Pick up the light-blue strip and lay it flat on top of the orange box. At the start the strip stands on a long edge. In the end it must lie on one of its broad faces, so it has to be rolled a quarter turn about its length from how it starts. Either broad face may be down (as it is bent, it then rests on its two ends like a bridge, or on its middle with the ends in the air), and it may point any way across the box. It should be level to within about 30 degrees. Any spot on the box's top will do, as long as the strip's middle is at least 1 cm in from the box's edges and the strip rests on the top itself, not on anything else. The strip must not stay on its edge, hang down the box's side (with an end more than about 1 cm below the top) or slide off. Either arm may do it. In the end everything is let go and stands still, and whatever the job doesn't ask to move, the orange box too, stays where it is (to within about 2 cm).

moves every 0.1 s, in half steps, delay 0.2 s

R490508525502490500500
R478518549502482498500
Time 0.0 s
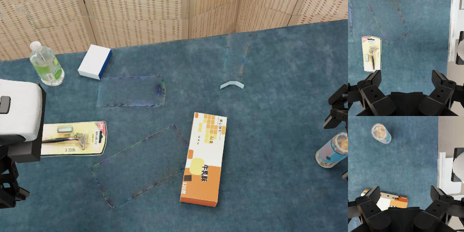C563 R570628298500600495509495401085e580540184 L442623290501600501510501401085e456541171

R467528572502470498500
R460540585501464496500
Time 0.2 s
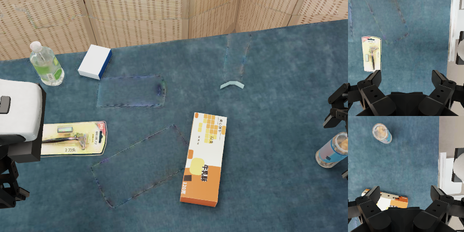C563 R570628299500600496511496401085e580539185 L442623290501600501510501401085e456541171

R466540578499466496500
R467546582499464494500
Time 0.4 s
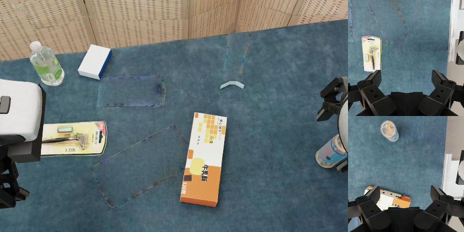C563 R568629304500600498517498402085e580538188 L442623290501600501510501401085e456541171

R466548586501460494500
R472540575501464494500
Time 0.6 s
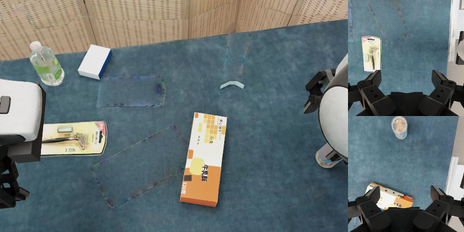C563 R565632309501600499526499403085e580536195 L442623290501600501510501401085e456541171

R470544576501460494500
R467548580503456494500
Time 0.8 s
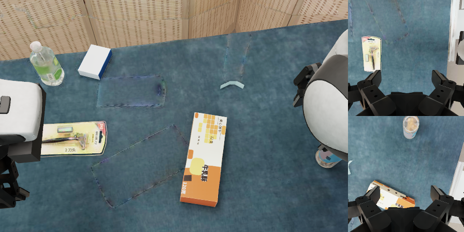C563 R563634314502600501534500406085e579534201 L442623290501600501510501401085e456541171

R474542565503464494500
R471548566501460494500
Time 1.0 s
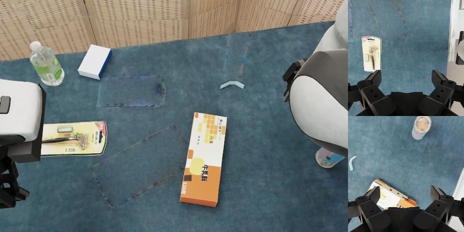C563 R561637319503600502543501410085e579533207 L442623290501600501510501401085e456541171

R471552572503456494500
R467560580505450493500
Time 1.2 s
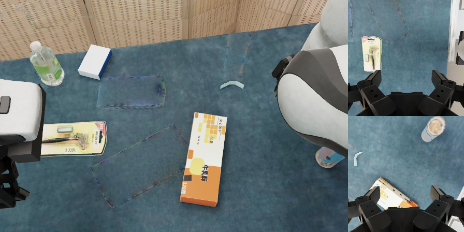C563 R558640323503600504551501414085e578532212 L442623290501600501510501401085e456541171

R467566584505446493500
R467572582503444492500
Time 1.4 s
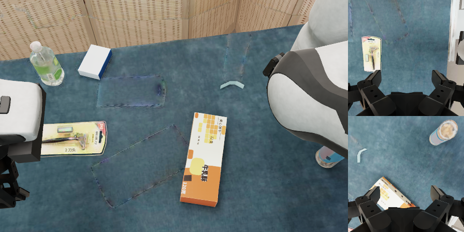C563 R556642328504600506560502420085e577532217 L442623290501600501510501401085e456541171

R467574580503444492500
R470576578505444493500
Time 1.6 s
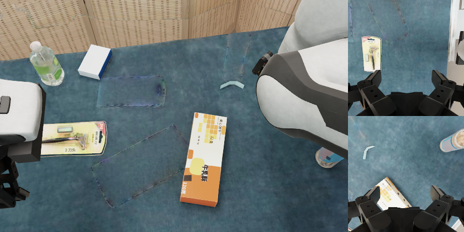C563 R554646333504600508570503429085e576532223 L442623290501600501510501401085e456541171

R470578578505444493500
R470582574505444495500
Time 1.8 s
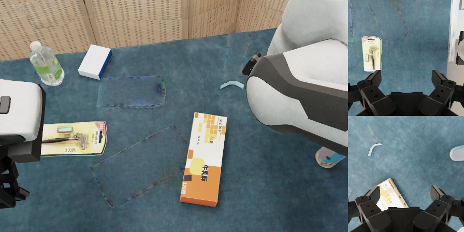C563 R552650338504599510579503439085e574533230 L442623290501600501510501401085e456541171

R473584573505446495500
R473588569505446493500
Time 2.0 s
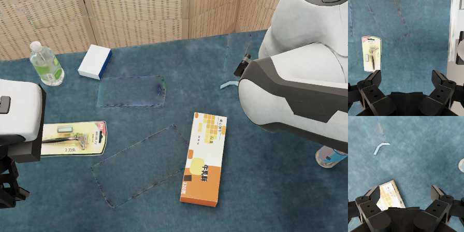C563 R550655342504599513587503450085e573534236 L442623290501600501510501401085e456541171

R475592567507444493500
R480572550505460495500
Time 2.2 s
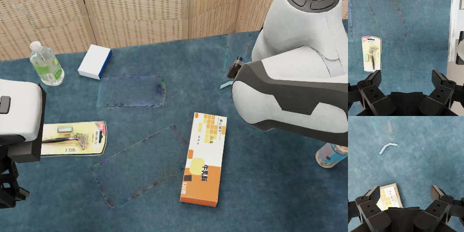C563 R548660347503599515593503462085e571535242 L442623290501600501510501401085e456541171

R483570542503464496500
R484564536503466496500
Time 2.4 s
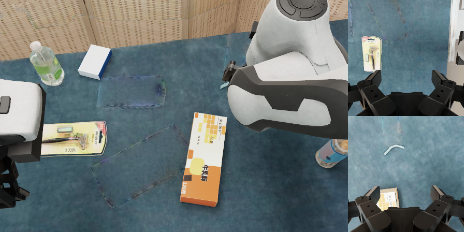C563 R546666350502599517597502474085e570537248 L442623290501600501510501401085e456541171

R486562536505468497500
R491550529503476496500
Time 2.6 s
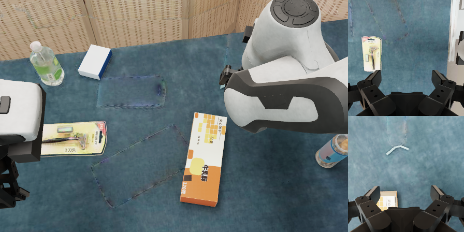C563 R545670353501598518598502482085e569539253 L442623290501600501510501401085e456541171

R494548523502482498500
R497542522502486498500
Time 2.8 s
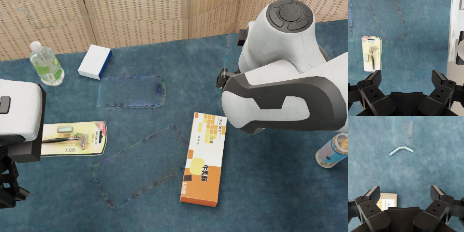C563 R544673354501598519599501490085e568541256 L442623290501600501510501401085e456541171

R497540520502486498500
R497538518502488498500
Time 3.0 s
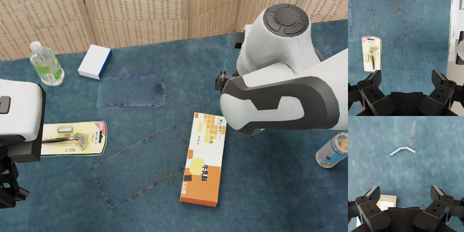C563 R544676355501598519600501493085e567542258 L442623290501600501510501401085e456541171

R498536516502490498500
R498536514502490500500
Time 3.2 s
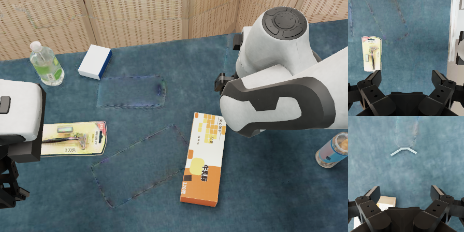C563 R544678356500598520600500496085e567543260 L442623290501600501510501401085e456541171

R498536514502490500500
R500534514500490500500
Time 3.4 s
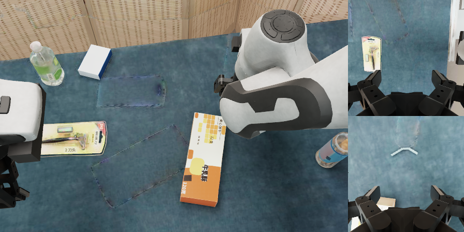C563 R544679356500598520600500497085e567544261 L442623290501600501510501401085e456541171

R500528514500492498500
R498522514
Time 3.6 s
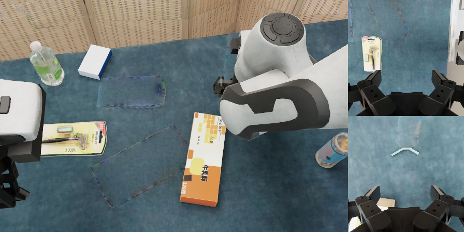C563 R544681356500598520600500499085e567544262 L442623290501600501510501401085e456541171

R498516512
R498514510
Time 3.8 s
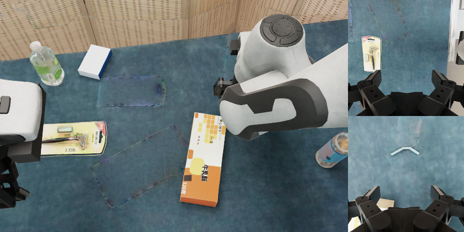C563 R544682357500598520600500500085e567545263 L442623290501600501510501401085e456541171

R498514510
R499514508
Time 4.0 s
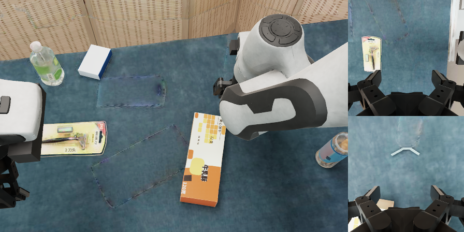C563 R544682357500598520600500501085e567545263 L442623290501600501510501401085e456541171

R499514508
R499514508
R499516508
R499514508
R499514508
R499512508
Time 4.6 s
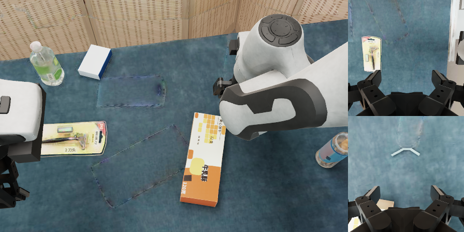C563 R544682357500598520600500501085e567545263 L442623290501600501510501401085e456541171

R499510508
R499510506
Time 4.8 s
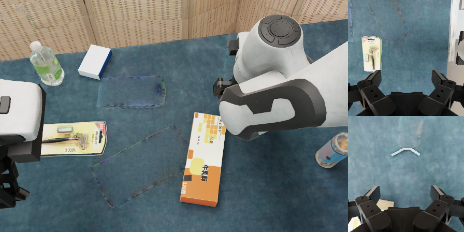C563 R544683357500598520600500501085e567546264 L442623290501600501510501401085e456541171

R501510506
R501510504
R501508504
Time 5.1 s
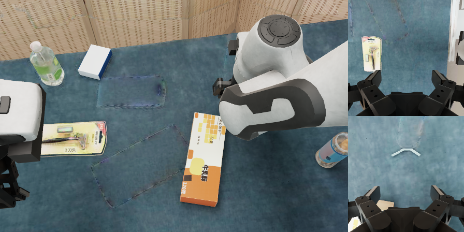C563 R543683357500598520600499502085e567546264 L442623290501600501510501401085e456541171

R501506504
R499506504
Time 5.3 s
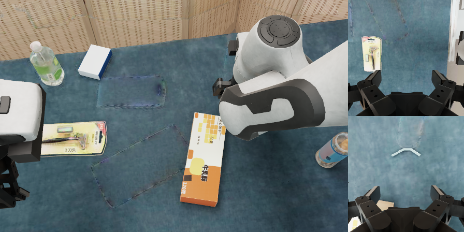C563 R543683357500598520600499502085e567546264 L442623290501600501510501401085e456541171

R499506504
R499506504
R500504502
R500504502
R500504502
R500504502
R499516530
R499530557
R499532559
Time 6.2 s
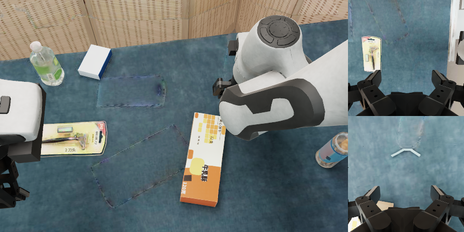C563 R544684358500598520600499502085e567546265 L442623290501600501510501401085e456541171

R500546567500500502500
R499556571
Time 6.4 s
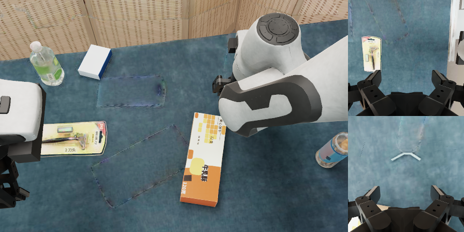C563 R544685361500598521600500502085e566548267 L442623290501600501510501401085e456541171

R498550562
R495554556498502500500
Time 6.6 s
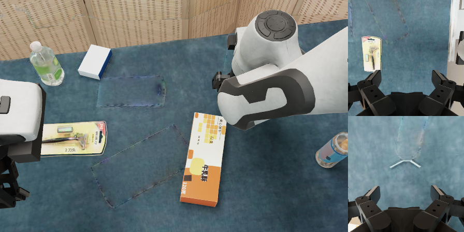C563 R544687366500598521600500502085e566551271 L442623290501600501510501401085e456541171

R494556550
R494552538
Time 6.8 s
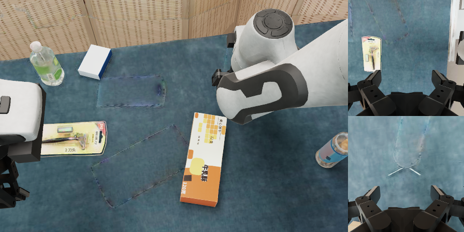C563 R544691370500598521600500501085e566555275 L442623290501600501510501401085e456541171

R495548530
R497536522
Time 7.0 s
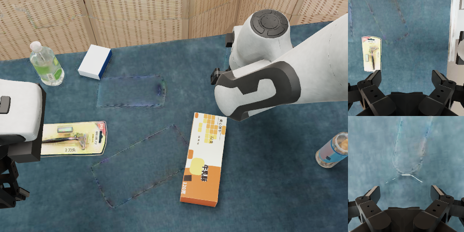C563 R544695373500598521600500501085e566558278 L442623290501600501510501401085e456541171

R499526518
R500514514
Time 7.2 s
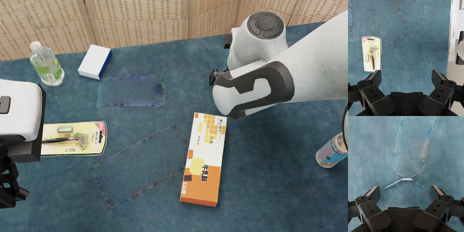C563 R544699374500598520600500501085e565561281 L442623290501600501510501401085e456541171

R500506510
R501502508
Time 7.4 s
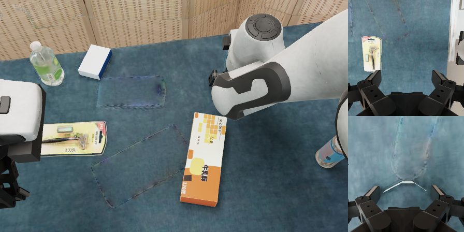C563 R543701375500598520600500501085e565563282 L442623290501600501510501401085e456541171

R501500506
R501500506
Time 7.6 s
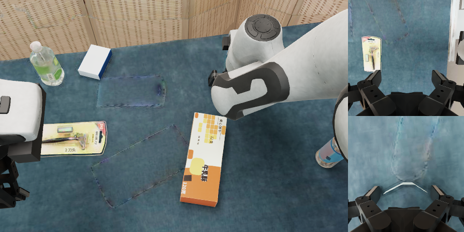C563 R543701375500598520600500501085e565563283 L442623290501600501510501401085e456541171

R501500504
R501498504
R501494504
R501494504502500500460
R501496504502500500460
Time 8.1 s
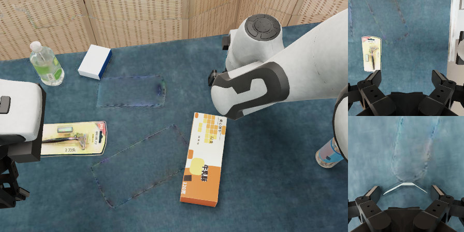C563 R543701376500598520600500501085e565563283 L442623290501600501510501401085e456541171

R501496504502500500460
R498494498500500500460
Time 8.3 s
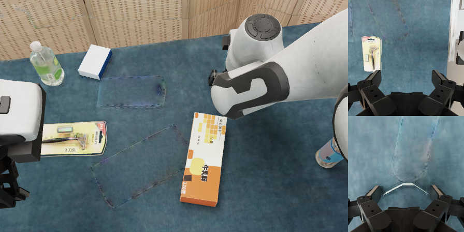C563 R543701376500598520600500501078e565563283 L442623290501600501510501401085e456541171

R502494490500500500460e499492494
R500494490500500500460
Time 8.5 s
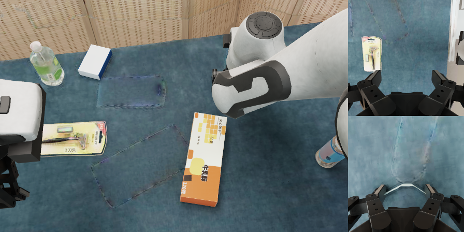C563 R544700376500598521600500501064e565563282 L442623290501600501510501401085e456541171

R500494490500500500460
R500494490500500500460
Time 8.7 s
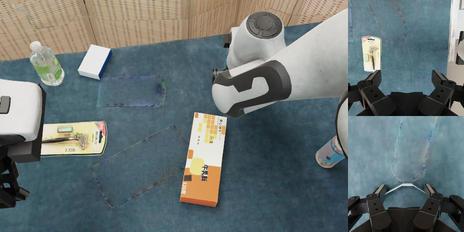C563 R544700376500598521600500501063e565563282 L442623290501600501510501401085e456541171

R500494490
R500494490
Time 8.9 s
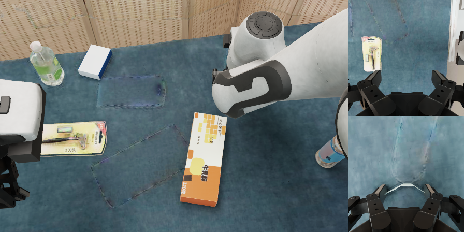C563 R544700376500598521600500501063e565562282 L442623290501600501510501401085e456541171

R500496490
R500494490
R500478490
R500460490
R498426486
R497396481
R500410474
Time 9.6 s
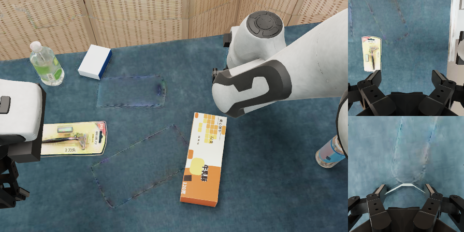C563 R544698377499598521600500501063e565562282 L442623290501600501510501401085e456541171

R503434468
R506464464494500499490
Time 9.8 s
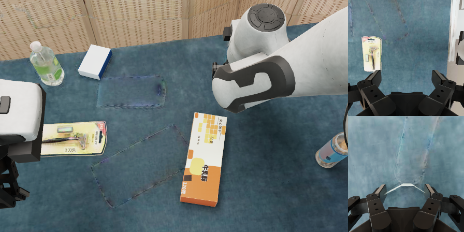C563 R543692379499597523600500501063e566559280 L442623290501600501510501401085e456541171

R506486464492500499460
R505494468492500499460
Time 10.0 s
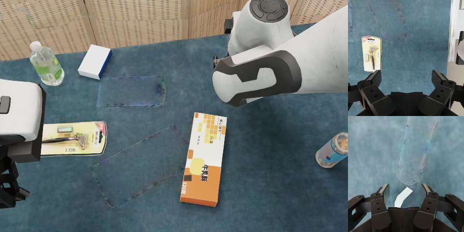C563 R543687379499597524600500501050e566557277 L442623290501600501510501401085e456541171

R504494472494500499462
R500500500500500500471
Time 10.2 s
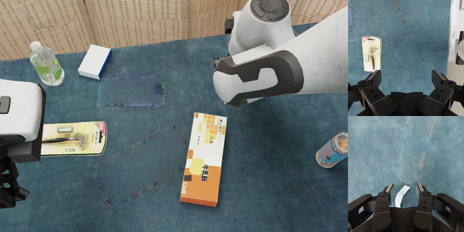C563 R543687378500597523600500501034e566556276 L442623290501600501510501401085e456541171

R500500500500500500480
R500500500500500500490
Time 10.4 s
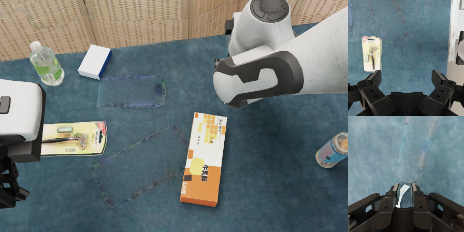C563 R543687377500597523600500501015e566556276 L442623290501600501510501401085e456541171

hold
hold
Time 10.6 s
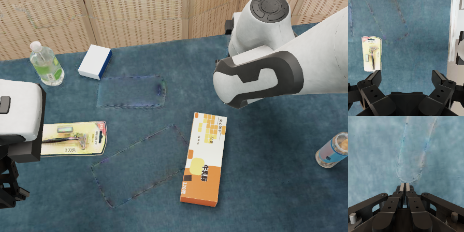C563 R543687377500597523600500501001e566556276 L442623290501600501510501401085e456541171

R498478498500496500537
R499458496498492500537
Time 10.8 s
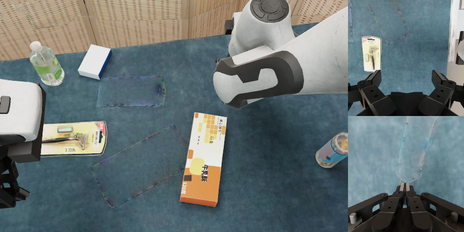C563 R543687377500597523600500501001e566556276 L442623290501600501510501401085e456541171

R497450491496478497540
R496446485492466497536
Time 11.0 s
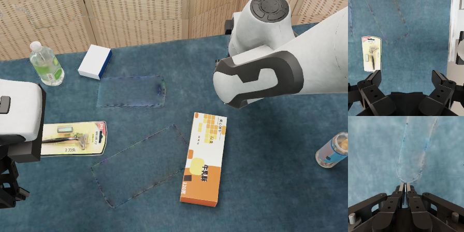C563 R543687378500597523600500502008e566556276 L442623290501600501510501401085e456541171

R497452477489456494537
R498458475487452494528
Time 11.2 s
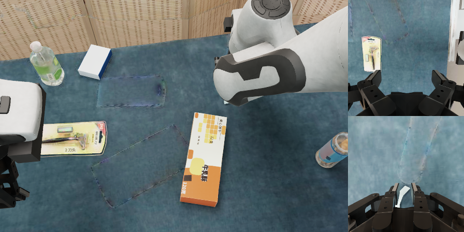C563 R543685378499597524600499508026e567555276 L442623290501600501510501401085e456541171

R498466473487450494527
R496472473487448494518
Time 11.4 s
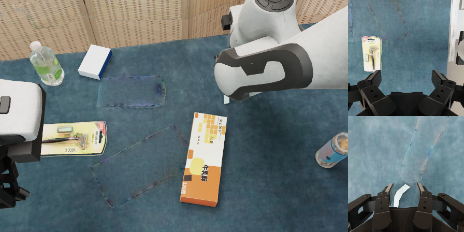C563 R542682378498598522598498520043e569554274 L442623290501600501510501401085e456541171

R496476473487446494517
R494478475487446494509
